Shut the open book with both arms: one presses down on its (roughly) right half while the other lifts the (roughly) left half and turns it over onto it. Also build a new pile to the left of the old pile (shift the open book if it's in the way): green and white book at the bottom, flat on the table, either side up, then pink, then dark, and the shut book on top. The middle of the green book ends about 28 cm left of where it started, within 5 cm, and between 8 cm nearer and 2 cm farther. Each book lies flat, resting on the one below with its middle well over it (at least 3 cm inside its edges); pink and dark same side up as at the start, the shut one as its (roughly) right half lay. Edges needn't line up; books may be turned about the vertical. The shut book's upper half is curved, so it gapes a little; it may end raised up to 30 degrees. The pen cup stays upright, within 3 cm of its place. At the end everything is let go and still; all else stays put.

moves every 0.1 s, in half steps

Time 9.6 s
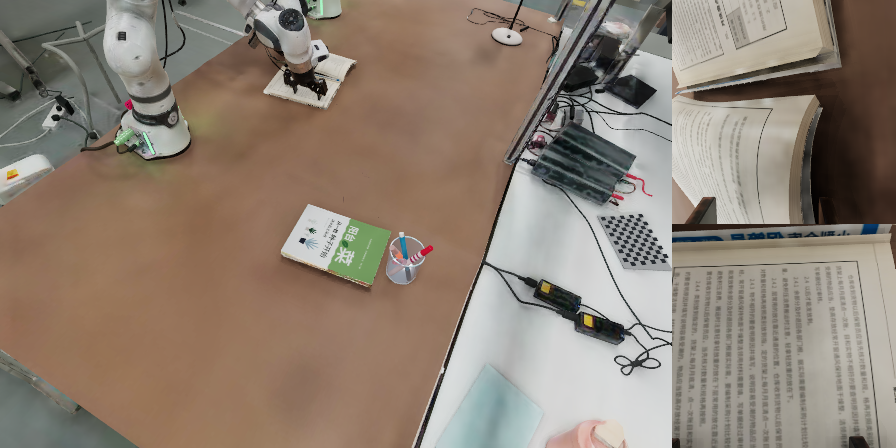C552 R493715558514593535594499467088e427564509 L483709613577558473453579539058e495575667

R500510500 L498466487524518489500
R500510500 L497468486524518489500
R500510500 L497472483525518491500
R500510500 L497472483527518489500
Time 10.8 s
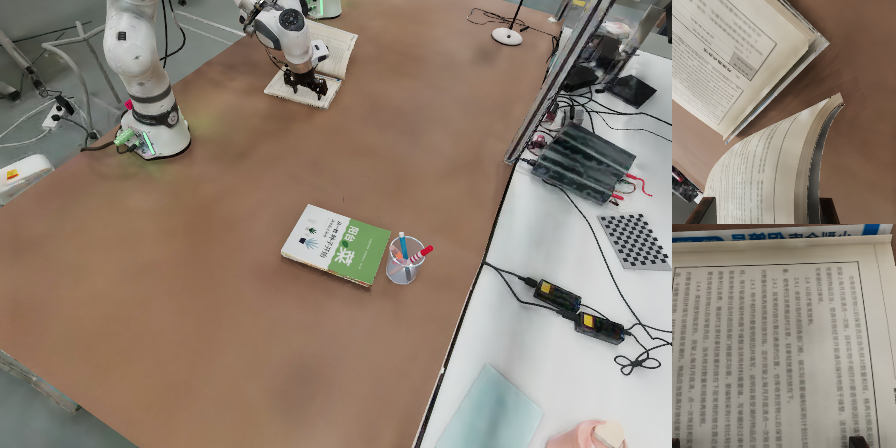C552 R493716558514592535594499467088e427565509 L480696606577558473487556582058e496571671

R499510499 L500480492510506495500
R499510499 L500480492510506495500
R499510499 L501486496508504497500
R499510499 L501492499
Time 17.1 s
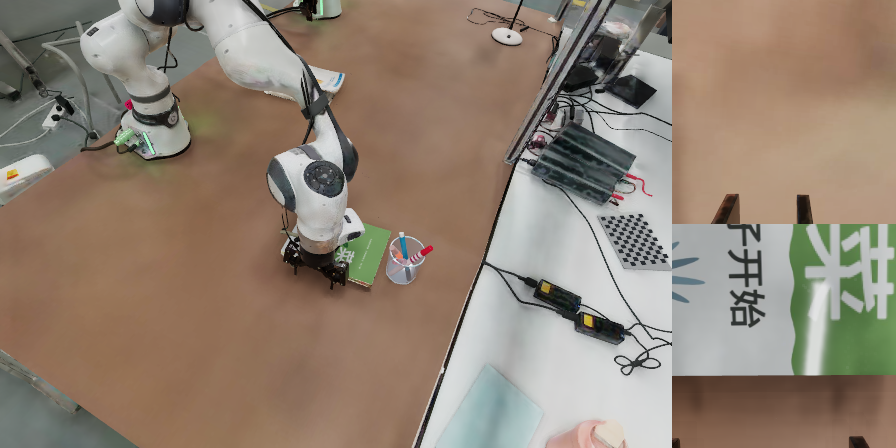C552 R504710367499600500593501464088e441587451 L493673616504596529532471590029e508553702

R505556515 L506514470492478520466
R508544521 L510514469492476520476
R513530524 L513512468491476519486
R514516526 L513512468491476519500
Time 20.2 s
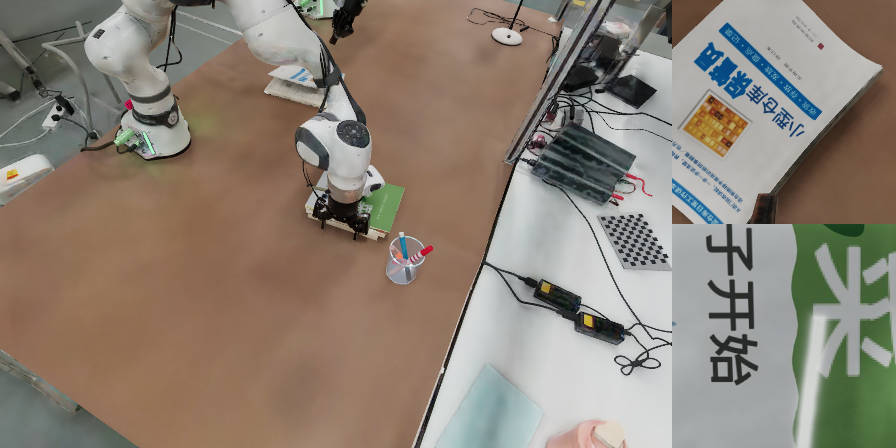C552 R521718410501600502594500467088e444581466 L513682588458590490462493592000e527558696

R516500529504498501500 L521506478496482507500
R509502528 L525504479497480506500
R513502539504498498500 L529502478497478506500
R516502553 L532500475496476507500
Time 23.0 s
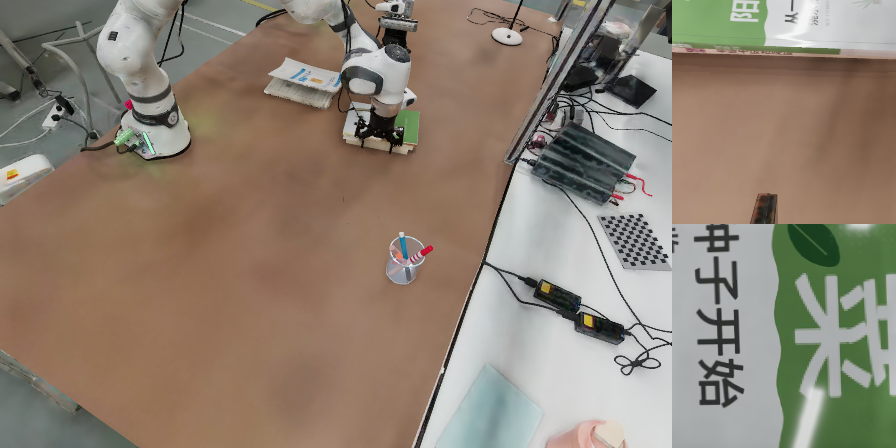C552 R551718494501600509598500481088e452585492 L564697571492587451401499514000e541568685

R526500574501494501500 L510522498
R525500576503494500500 L506512497
R526500574503494500500 L503502497
R525500570501494499500
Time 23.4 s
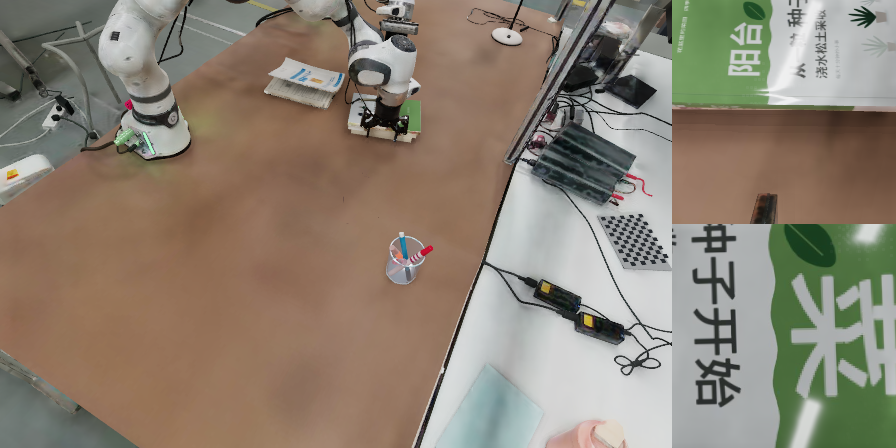C552 R556718509501599511599500487088e454589497 L565699571494586450401499512000e543570684

R523500569500494500500
R520500560
R516500550501496501500
R507488513
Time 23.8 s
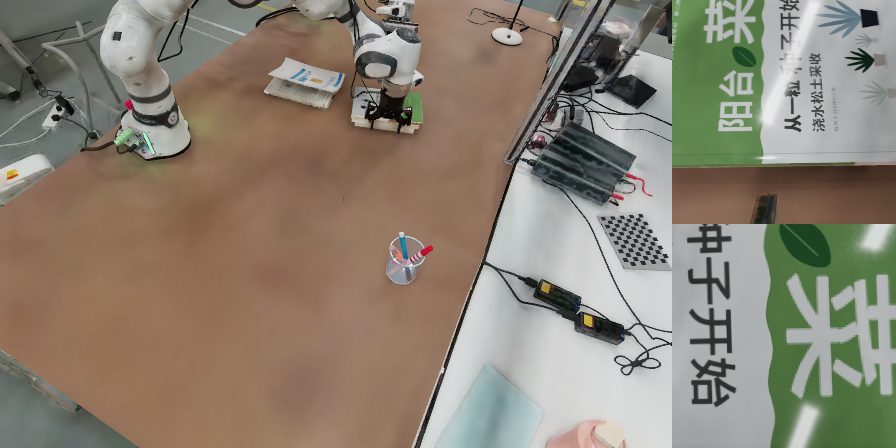C552 R559718519501599510599500489088e456593500 L565699571493587450401499512000e543570684

R501476482
R498454473518500498500
R494440478532500498500
R495444485537498496500
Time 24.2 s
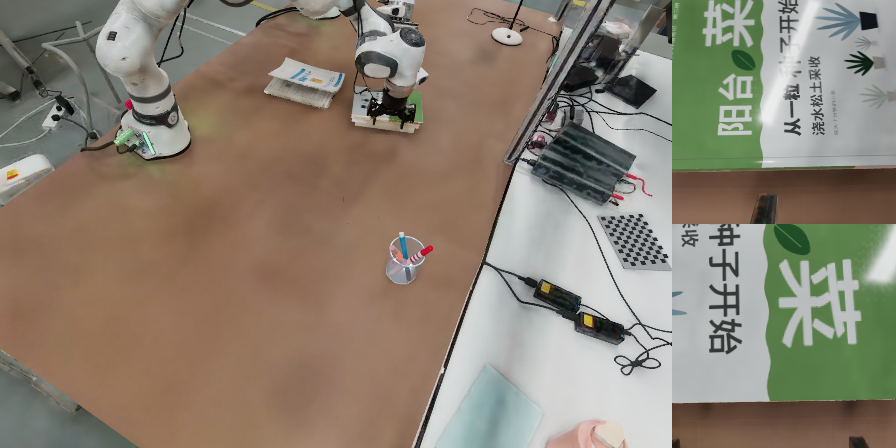C552 R560710515502597522599500489088e454588493 L565699571493587450401499512000e543570684

R494456489530498498500
R496482504516500498500
R497496503
R497502506
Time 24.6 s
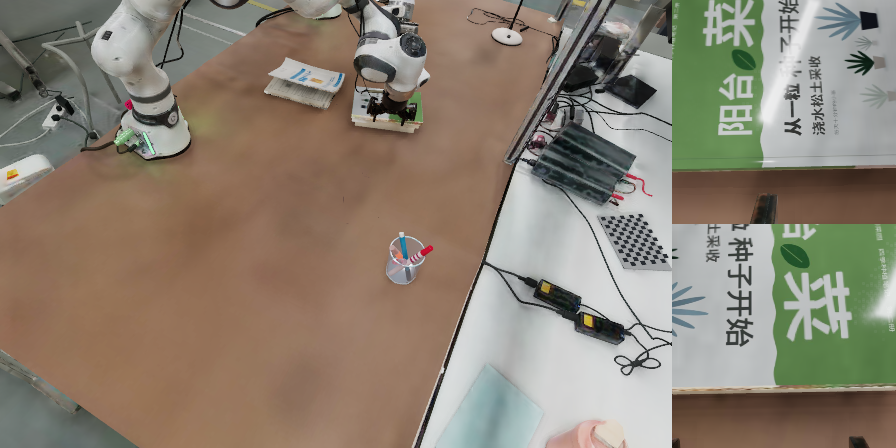C552 R559704514503594535599501490088e452586487 L565699571493587450401499512000e543570684

R500500503
hold
hold
hold
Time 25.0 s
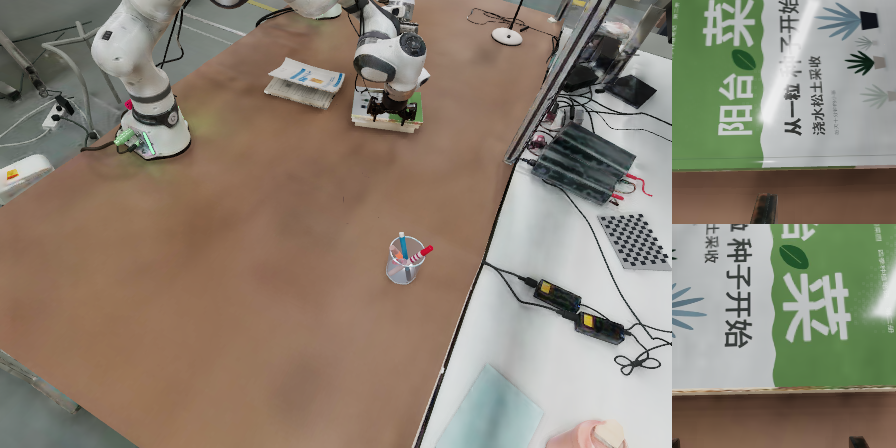C552 R559704514503594535599500490088e452586487 L565699571493587450401499512000e543571683

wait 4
R500510506 L498522496501496499500
R502522510499498499500 L500544492501494499500
R505528513 L500548486
R506528511 L502534486
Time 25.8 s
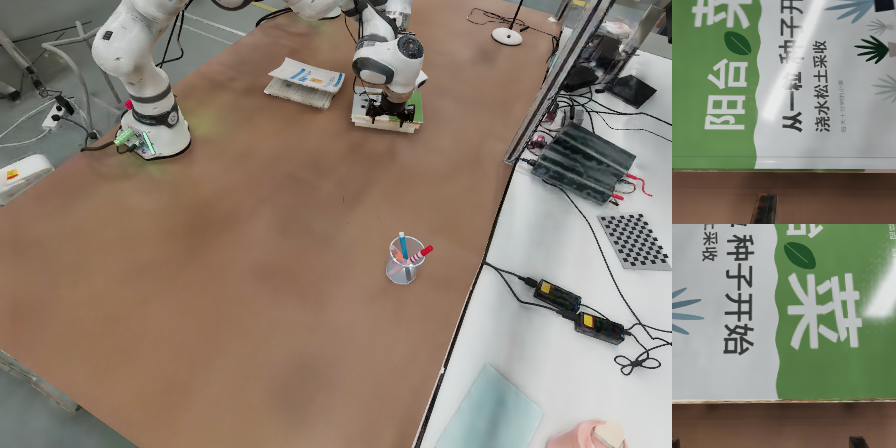C552 R559709516503594534600500491088e453587488 L565707569495587451400500509000e544575678

R505520510 L504518490
R505520510 L500516489
R505514515 L498514484
R505508518 L501506482
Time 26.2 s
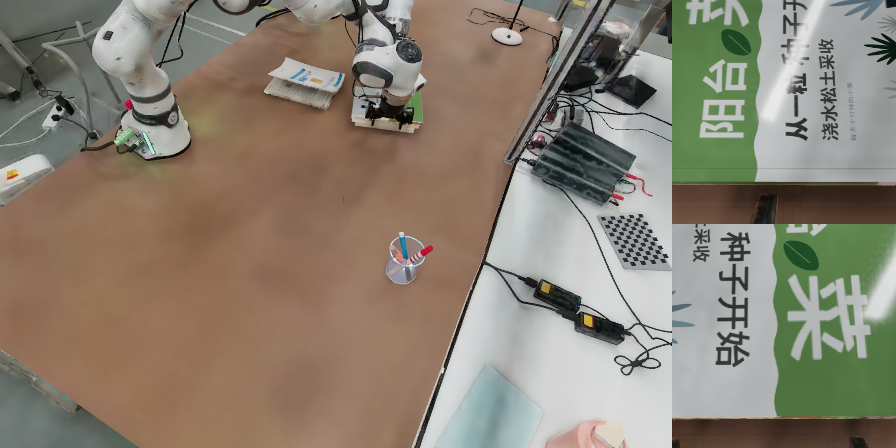C552 R559712518503594534600500491088e455589489 L565711566495587451400500510000e545578676

R506500520 L499498483
R505500521 L497496483
R505500527 L498492476
R506498541 L496486466
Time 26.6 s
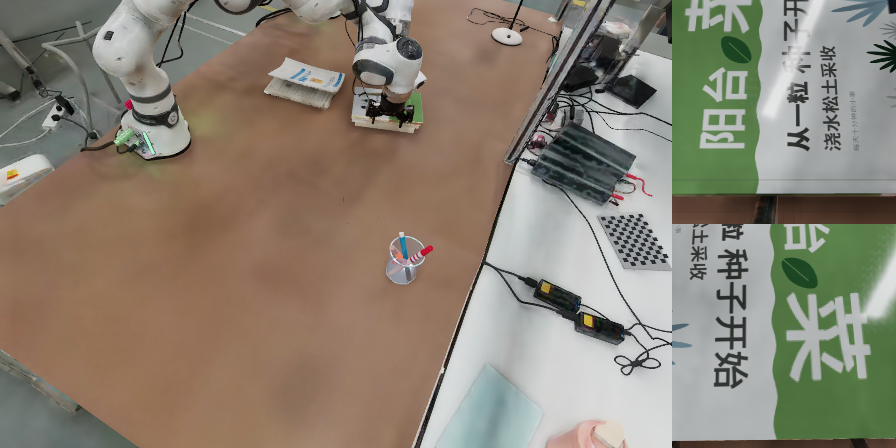C552 R560712520503594533600500490088e455589490 L565711565495588452400499510000e544578674

R506498541 L496486466
R506494541 L498480468
R504488542506498500500 L496476469493498499500
R503466541506498500500 L496454469493498499500
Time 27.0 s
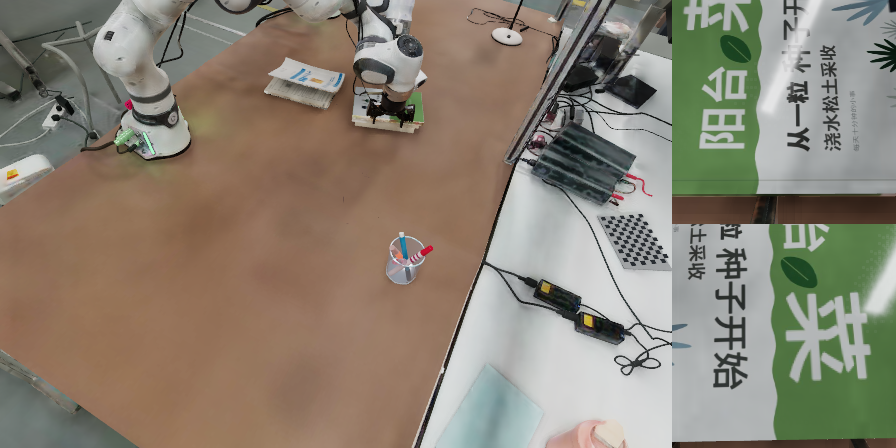C552 R561711519504595531600499490088e455589490 L565710565495588453400499509000e542577674

R501448542507498501500 L493434469493500499500
R498458542507500501500 L492442471
R497484544507500501500 L492468471
R499504545 L492490471
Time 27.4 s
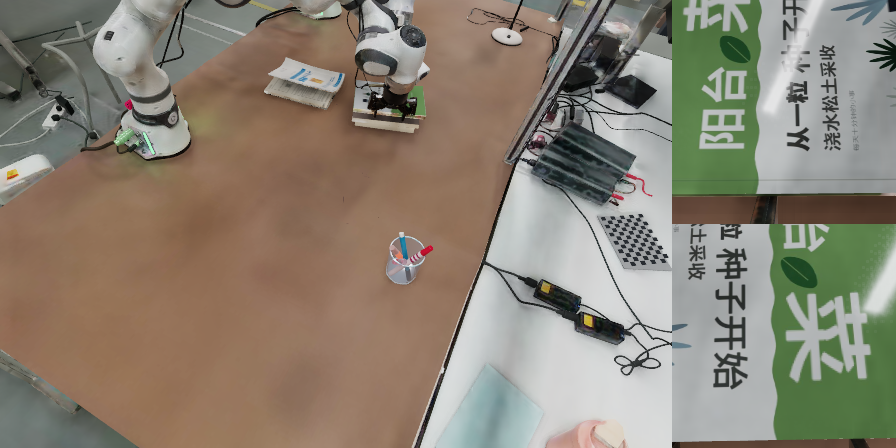C552 R560705519503595532600500490088e453586490 L565704565495588453400499509000e540574677

R501500542 L493488469
R503492541 L495478468
R501492542 L493480469
R501494542 L493480469
R501494542 L493480469
R497488530506498500500 L489474459
R493482516506498500500 L484468447494498500500
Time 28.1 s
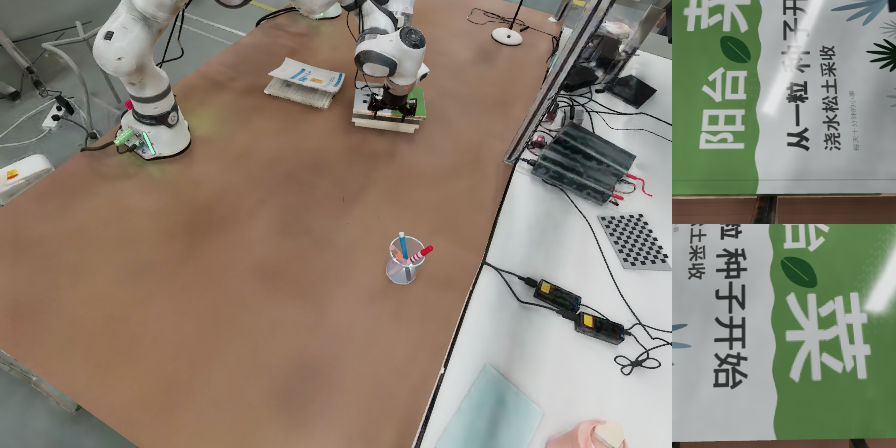C552 R560705518503595531600500491088e453586489 L565704563495588452400500509000e540575675

R483484492507496501500 L474470423493496499500
R480488478507496501500 L469478408492496500500
R475496463507496501500 L464488392490496499500
R475494454506496500500 L465490385490496499500
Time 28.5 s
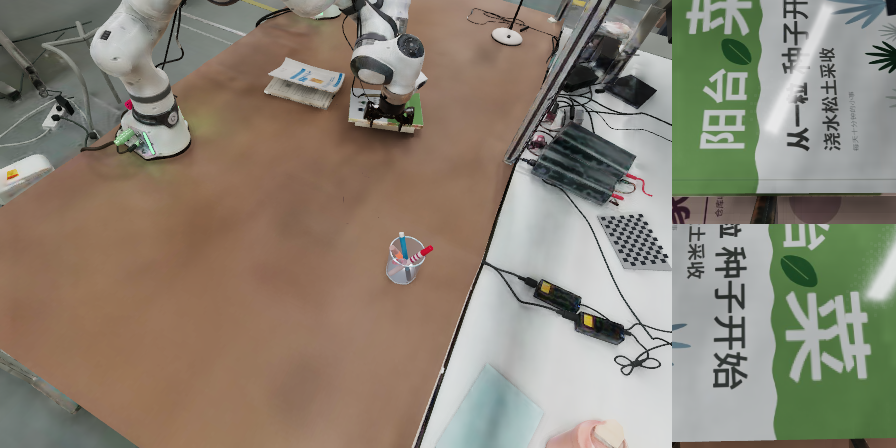C552 R556704504502595531600500493088e450583484 L559703549496587450400500507000e535579668

R473492450507494498500 L462484379490494499500
R470492450507494501500 L459482380490494499500
R472494451507494501500 L464484381490494499500
R472494451507494501500 L464486381490494499500
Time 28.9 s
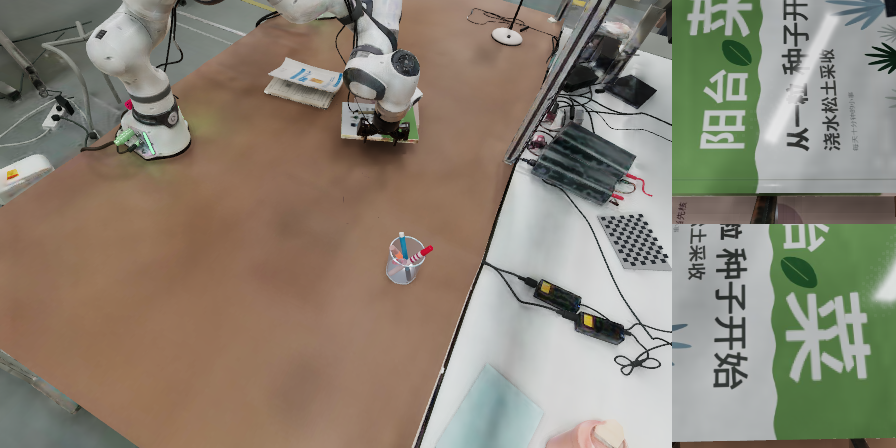C552 R549704485501595532600500497088e447580477 L551703530499585447400500503000e528589658

R473494450506494500500 L465484379490494499500
R473494450507494501500 L464482381489494500500
R473496450507494501500 L465482385489496500500
R473496450507494501500 L467482389490496499500
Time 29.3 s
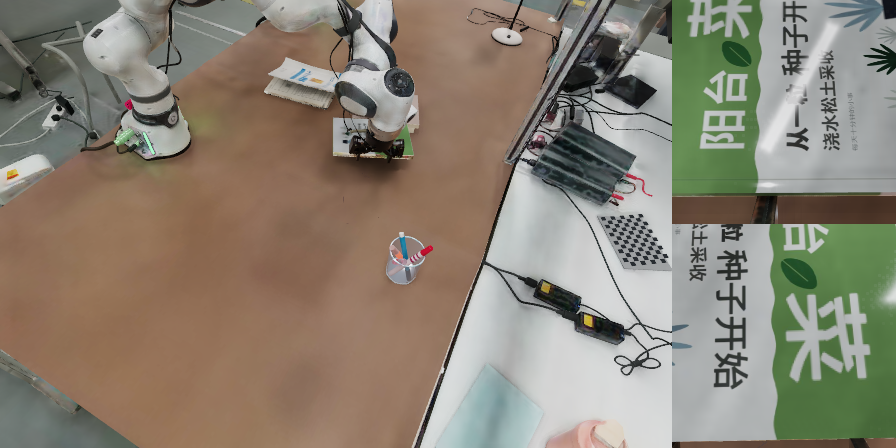C552 R543704465500595532600500500088e444579470 L544704510500583444400500500000e521603649

R476504453507494501500 L470490398490494499500
R476514455506494503500 L472496405490494499500
R487538479506496503500 L485516431490496499500
R494558500504496501500 L494530453493496499500
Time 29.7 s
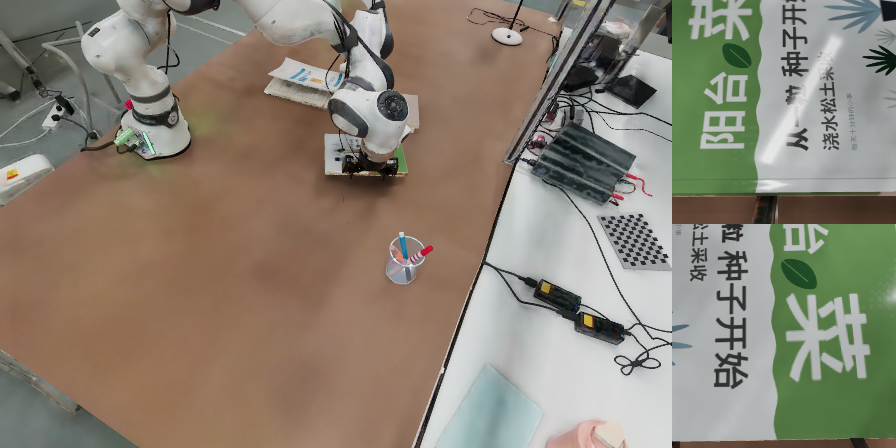C552 R539709452499595532600500502088e444581465 L538708497501582442400500497000e517620644

R502556521 L502526474494498500500
R501544525 L502514480
R502524530507498501500 L505502483
R501520531507498501500 L505502486494498500500
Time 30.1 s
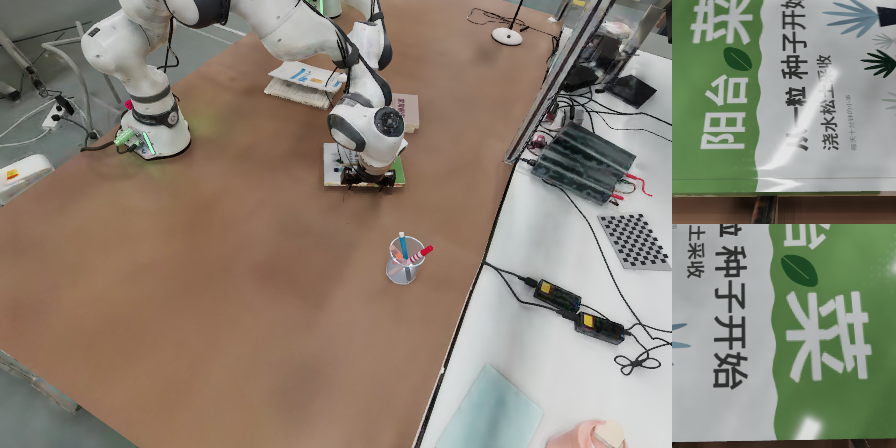C552 R539717450499595532600500503088e446586463 L538715495501582442400500497000e517629643

R500514533507498501500 L504496487494498500500
R501504534507498501500 L504488487494498500500
R503496535507498501500 L505486489
R501496534507498501500 L505486489
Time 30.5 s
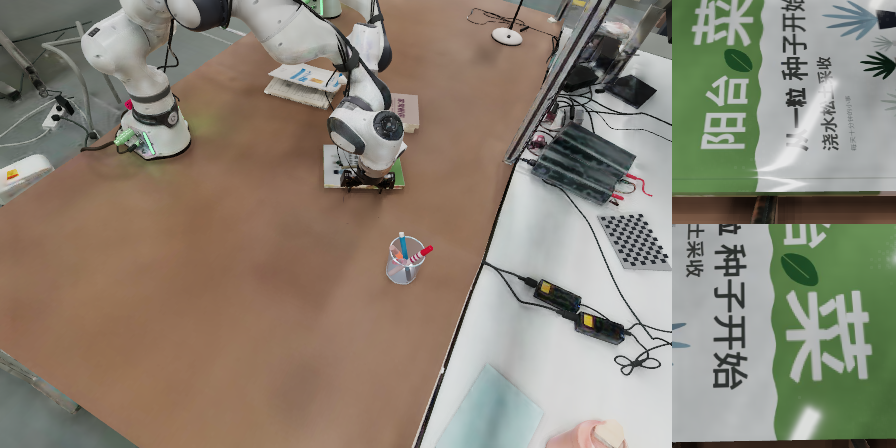C552 R539719450499595532600500503088e447587462 L538716495501582442400500497000e517630643

R501496534507500501500 L505486489
R500498535507500501500 L504486490
R500498535507498501500 L504486490
R500498535506498503500 L502486489
R500496535506498503500 L502486489
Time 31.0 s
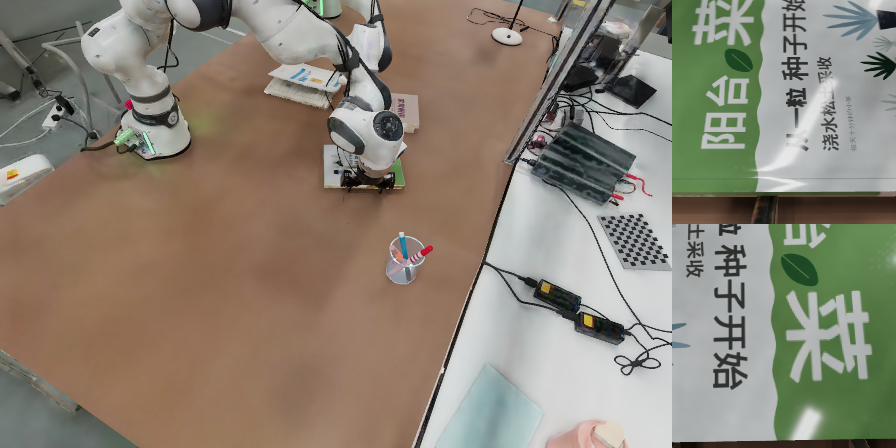C552 R539719450500595532600499503088e447587462 L538716495501582442400500497000e517630643

R501496523506498503500 L503486497
R500496511507498501500 L502486507
R501496499507498501500 L502486516
R502498483 L505488521
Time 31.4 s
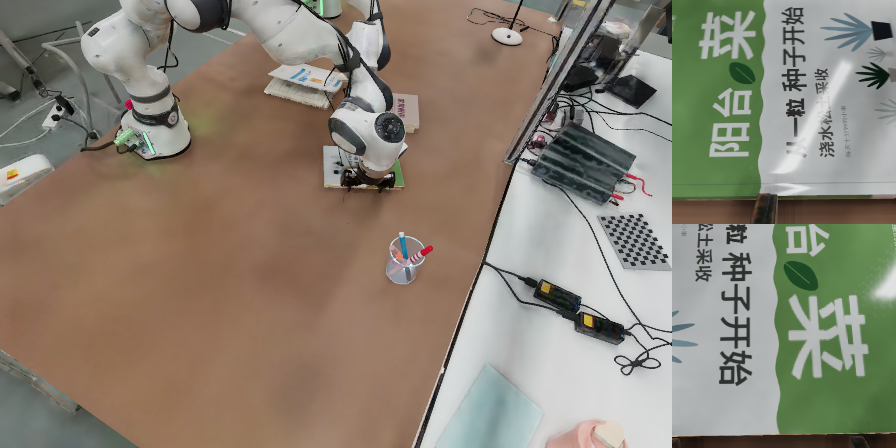C552 R539718450499594534600500504088e447586462 L538714497502580440400500497000e517624643

R504468479 L505468521
R502438486 L503442520
R508408521500502500500 L508422538503502500500
R513404548 L517426560
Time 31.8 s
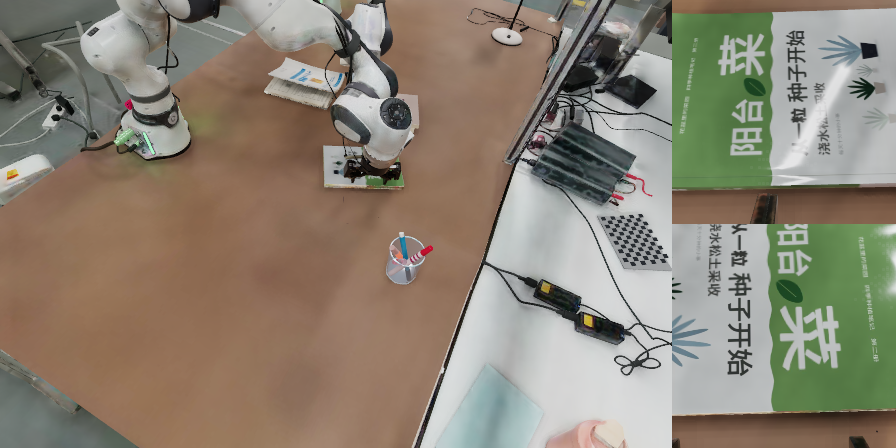C552 R540704450499594534600500503088e444582463 L539702502502581441400501497000e518609646

R520448584499504501500 L533460597504504501500
R527486600500506503500 L540488618504506501500
R532512607500506500500 L544506629504506501500
R534506604501506499500 L541498623504504501500
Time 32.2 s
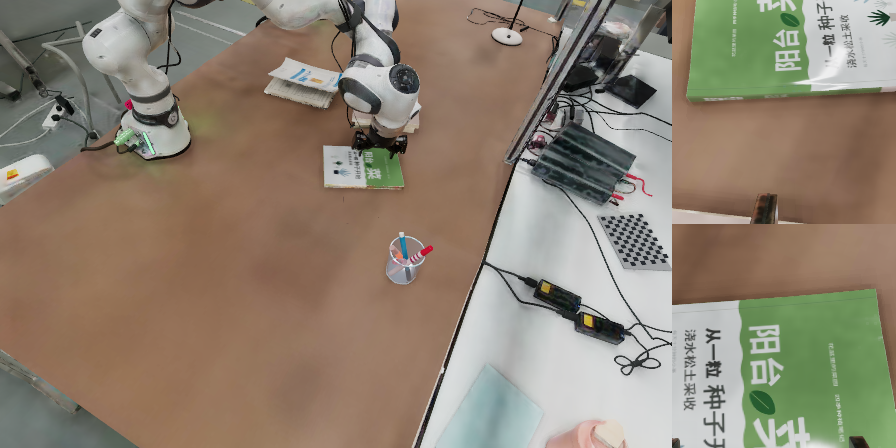C552 R545700468499594534600501500088e443579470 L547699522500583444400500500000e525591655

R530498602501506499500 L535494621506506500500
R532498604500506500500 L538494623506506500500
R533502605500506500500 L539496622504506501500
R533504605500506500500 L539496622504506501500
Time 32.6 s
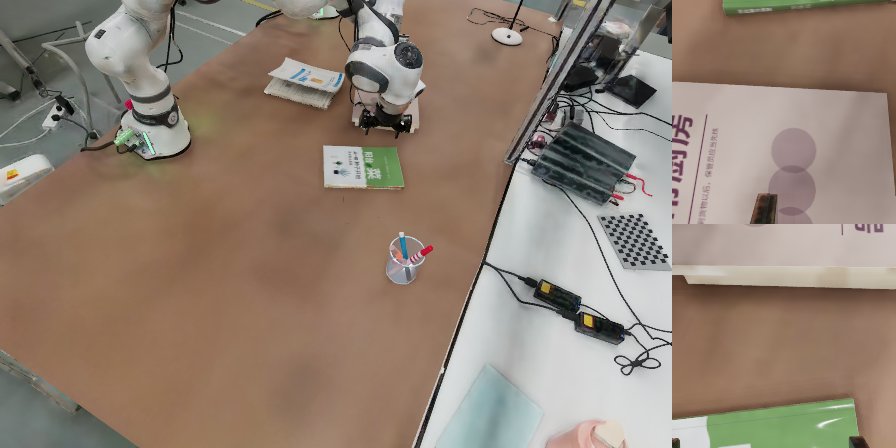C552 R552699494501594534600501495088e446579478 L557698550497585448400500505000e535577671

R533504597500506500500 L538498615504506501500
R531504592500506500500 L533500611504506498500
R525512570 L524506583
R520520549 L516512562503502500500
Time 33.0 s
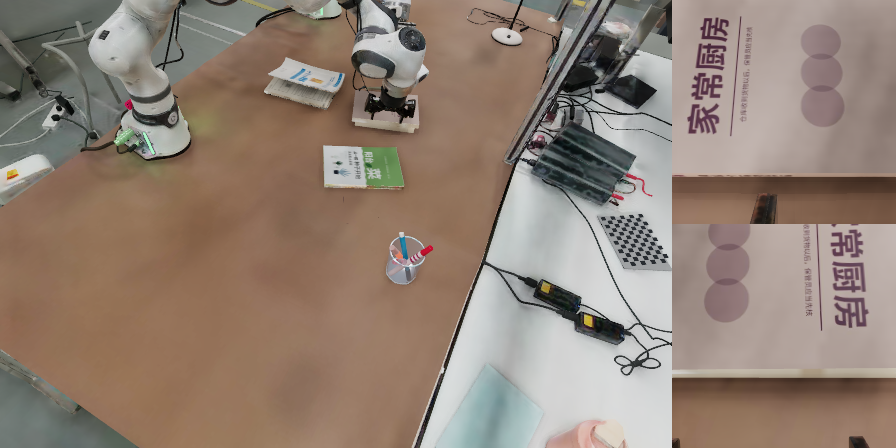C552 R557701512502594534600501492088e450582484 L564700570496587451400500508000e541570683

R510516518 L504508525
R507504504 L500500506
R503496497 L494496497
hold
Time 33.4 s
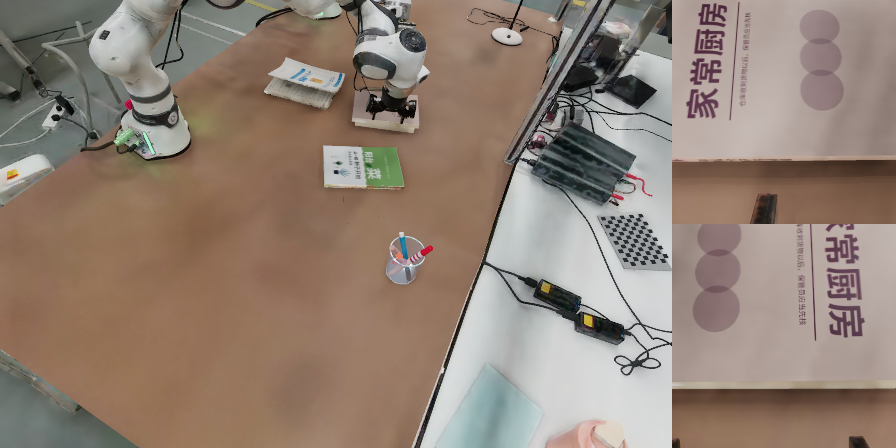C552 R558702513502594534600500491088e451584484 L564700572496587451400500509000e543570683

hold
hold
R502528513501502499500 L498526493
R504554523 L498552484499502501500
R506560525 L501558476
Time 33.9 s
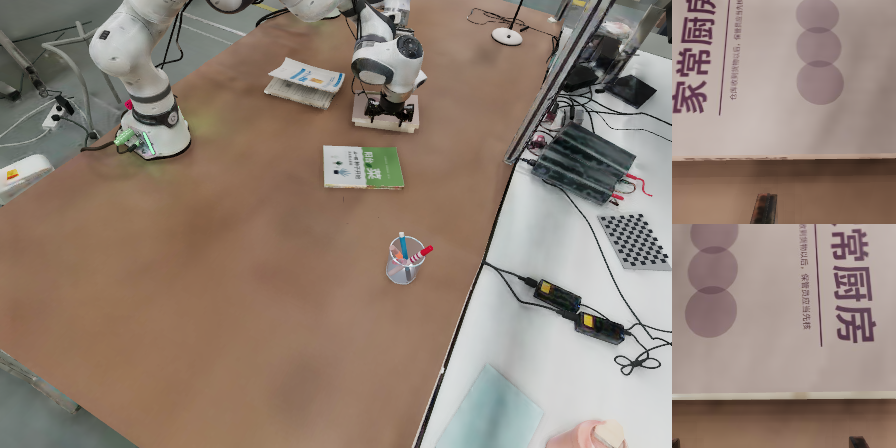C552 R558707515503594535600501491088e452586484 L563705571495587451400499509000e545573681

R508544518 L504542479
R507520513 L501520484
R503522511 L498520484
R503518517 L499518483
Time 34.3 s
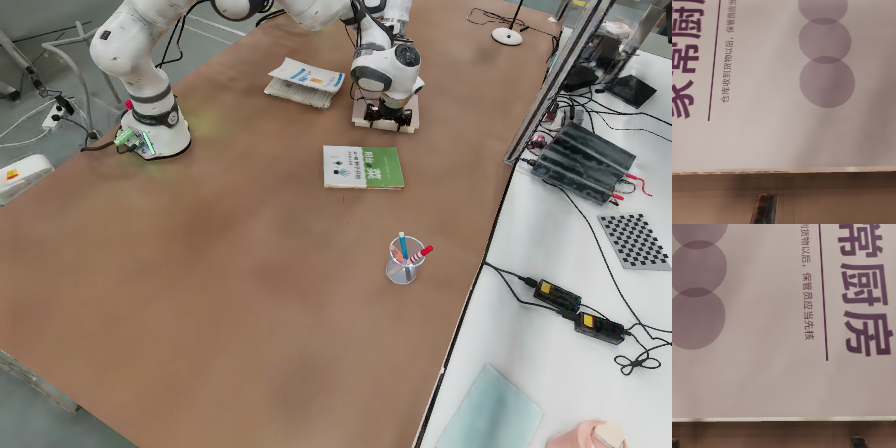C552 R558715519503594535600500491088e455590486 L563713567494587451400499510000e548579676

R505510518 L502510480
R505498518 L501498482
R503498517 L499498483
R504500525 L498494479
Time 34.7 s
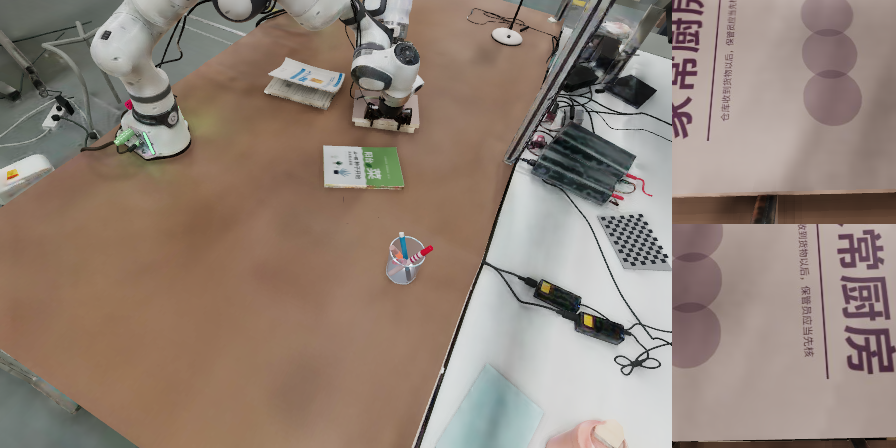C552 R559715521503594534600500490088e456591487 L564713565495587451400499510000e547580674

R505498538 L498488470
R505498538 L498488470
R504492537 L498484470
R503488538 L498478470
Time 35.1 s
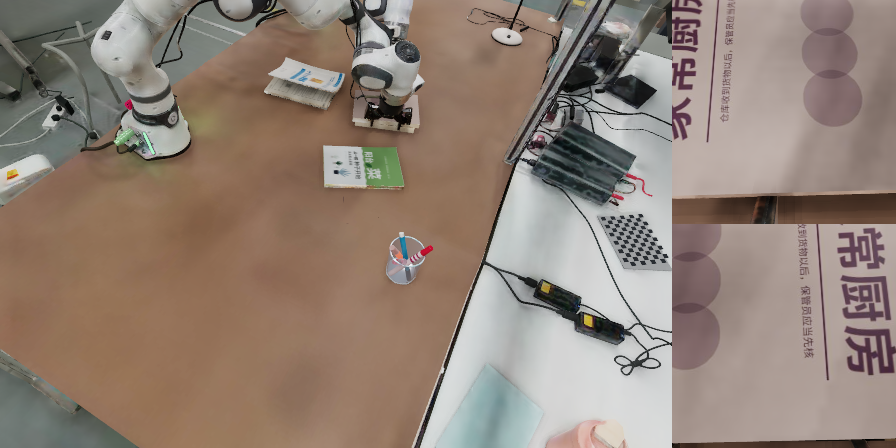C552 R559715521503595532600500490088e456591487 L564713565494588452400499510000e545579674

R503466538 L498456470
R503446538 L496436472
R498456540 L493446472
R496482540 L492472473
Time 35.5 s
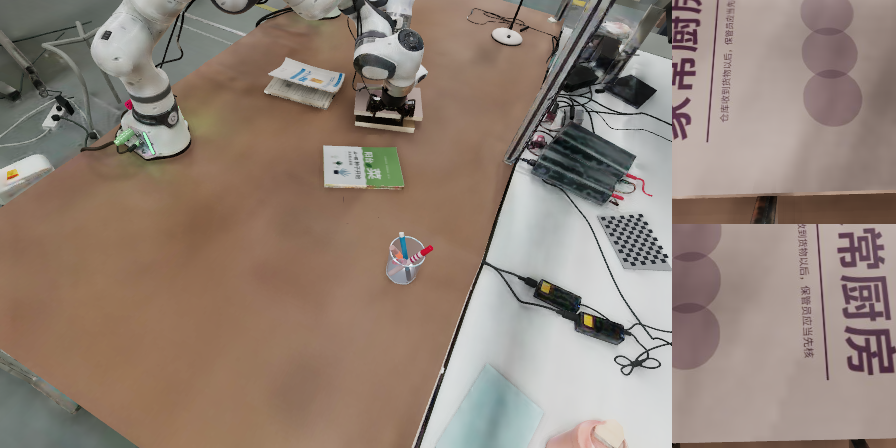C552 R560708521503595532600500491088e454588487 L564706564495588453400499510000e543575677

R498504540 L493494472493500499500
R501500537 L495490470493500499500
R501492537 L495482470493500499500
R501492537 L495480470
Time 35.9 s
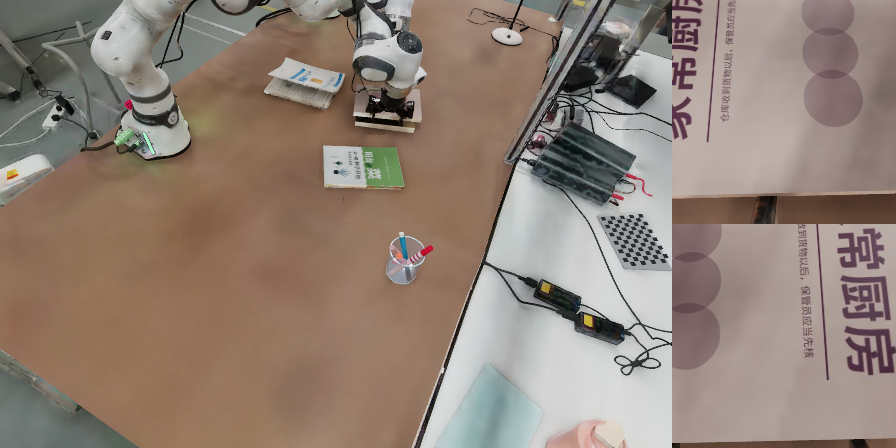C552 R560709521503595532600500490088e454588487 L564707565495588452400499510000e543576676

R501492537 L495482470
R501492537 L495482470
R498488526 L490476461494498500500
R493482516 L486470448493498499500
R486484492506498500500 L476472426493498499500
R481488479506496500500 L472480413493498499500
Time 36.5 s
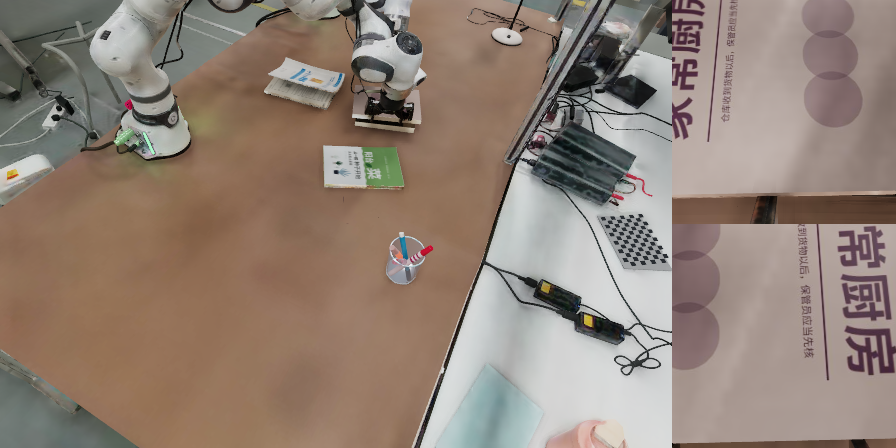C552 R558708515503595532600500491088e452586485 L562705558495587451400499508000e541577673

R479494464506496500500 L467488398493496499500
R477492457506496500500 L468490391492494500500
R474490451506494500500 L465488385490494499500
R474490451506494500500 L465486385490496499500
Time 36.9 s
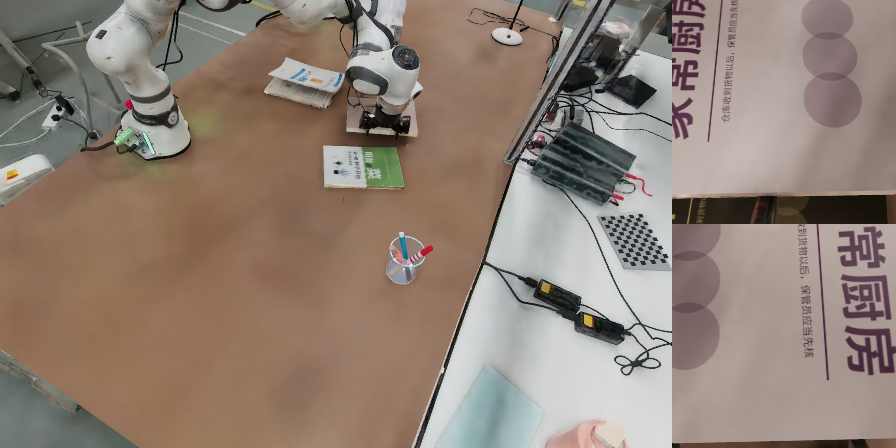C552 R553707497502595532600500495088e449583478 L555705541497586449400499505000e534584663

R474494451506494500500 L467486386493496499500
R473496450506496500500 L465486385493496499500
R474494448506494500500 L467484384490494499500
R473494450506494500500 L465486385490494499500
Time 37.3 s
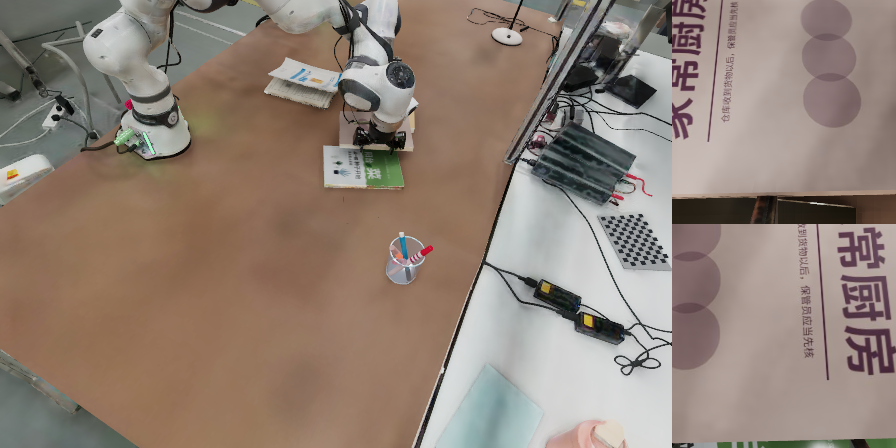C552 R547707478501595532600499498088e446581471 L548706522498585447400499501000e527595654

R474494451506494503500 L468486391490494499500
R474496448504494501500 L470484392491494497500
R476496450504494501500 L471484399491494497500
R477498451506494500500 L474486405491496497500
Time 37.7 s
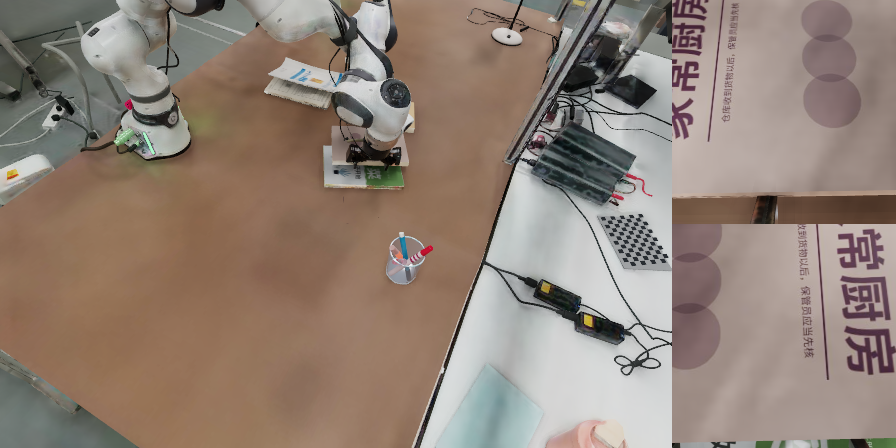C552 R542707463500595532600499501088e443580466 L542706506501583445400499498000e520607647

R482514467506496503500 L481500424491496497500
R488528481506496503500 L488516440493496499500
R496538502 L495524462494498497500
R499534513 L501518473494500497500
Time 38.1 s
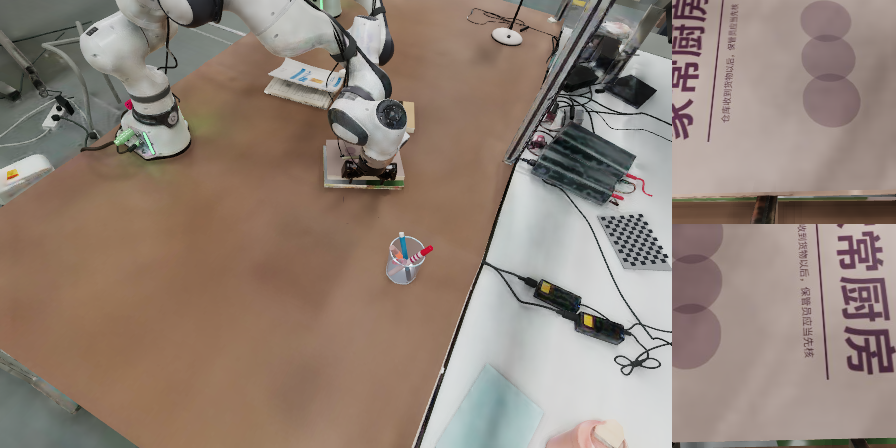C552 R539713453499594533600500503088e444584461 L538712496502582443400500497000e517625643

R501524523 L504508484
R501522525 L502506486
R501514525 L504496487
R501504528 L502492489
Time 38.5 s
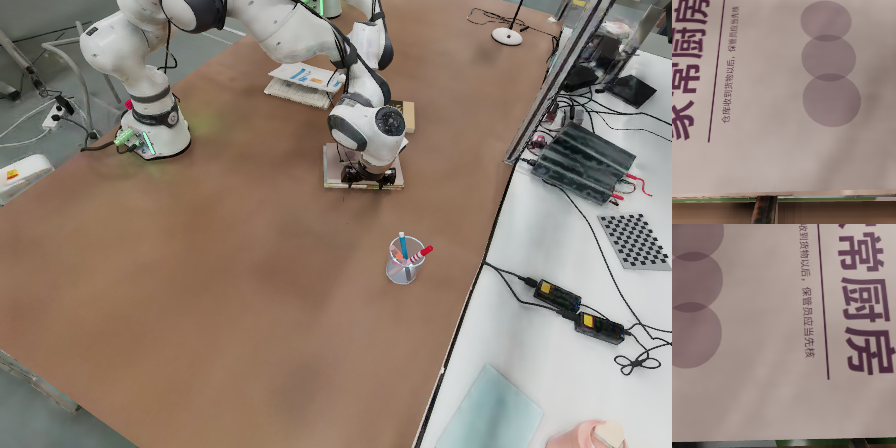C552 R539716452499594533600500503088e445586460 L538715496502582443400500497000e517628643

R501500528 L502488489
R501502528 L502488489
R501500528 L502488489
R501500528 L502488489
R501502528 L502488489
R501500528 L502488489
R501500517 L501486496
R502500504 L502486504
R503500494 L502486513
